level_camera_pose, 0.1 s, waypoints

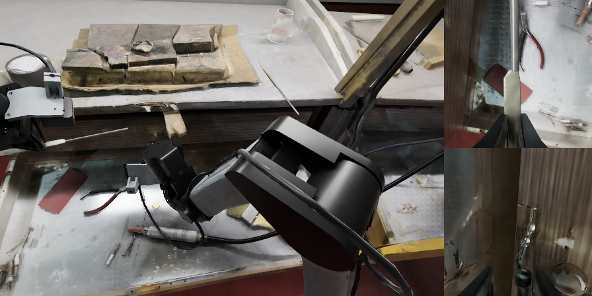R -97 531 351, -33 50 80, -14 -87 48, 30. L -285 365 249, 14 98 16, 34 10 -94, 10. Camera 615, 8 81 58, 100 -10 0
R476633338467550580486413548030 L429591312514598516534510406010

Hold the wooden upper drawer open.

R477632340469549582489413548030 L429592315518597514533508406000
